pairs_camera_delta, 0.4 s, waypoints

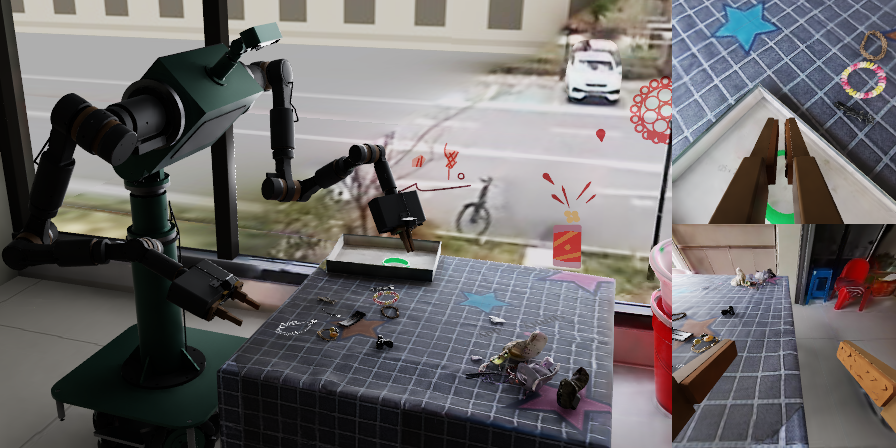R -187 183 1548, 87 46 -18, -35 31 -88, 72. L 198 62 2003, 30 93 -22, -87 17 -47, 4. Camera 832, 0 -94 -34

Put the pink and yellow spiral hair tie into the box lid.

R: position x=-2 y=+1 z=-1 | L: position x=-45 y=+15 z=-59 rotation rx=+4.9 ry=-0.6 rz=+2.6 grip=+25
